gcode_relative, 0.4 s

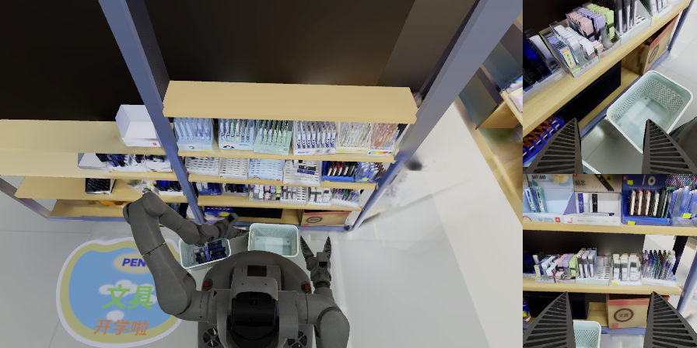R 338 -270 539, 93 -2 -37, -1 -100 4, 116. L 455 93 402, 47 -41 -78, -72 -69 -7, 99. Camera -109 -12 1783, 54 0 -84, 2 -100 1

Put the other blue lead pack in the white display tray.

T2 G91 G1 X-11.0 Y42.1 Z-38.6 A1.7 B2.1 C-3.8 S100.7
